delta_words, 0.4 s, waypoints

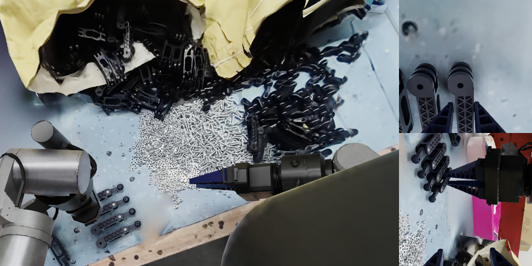R -3 868 183, -95 31 -6, -30 -95 -2, 40. L -224 972 172, 0 100 0, -45 0 89, 19. Camera 998, 0 95 31, 100 0 0

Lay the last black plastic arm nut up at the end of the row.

R right 0 tipaway 0 open 1 L left 21 up 37 near 30 cw 5 open 22
